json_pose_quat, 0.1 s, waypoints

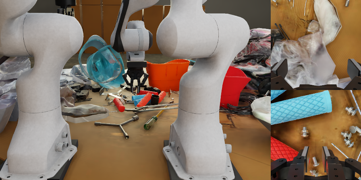R 568 -41 38, 1 0 -100, -9 100 0, 20. L 334 216 323, 2 1 -100, -100 2 -2, 85. Camera -678 -49 408, 96 1 -29, 1 -100 0
{"right": {"position": [0.568, -0.041, 0.038], "rotation": [0.005, -0.047, 0.999, 0.001], "gripper": 0.020}, "left": {"position": [0.334, 0.216, 0.323], "rotation": [0.011, -0.700, 0.714, -0.004], "gripper": 0.085}}

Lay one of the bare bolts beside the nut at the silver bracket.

{"right": {"position": [0.585, -0.039, 0.024], "rotation": [-0.001, -0.055, 0.998, 0.000]}}
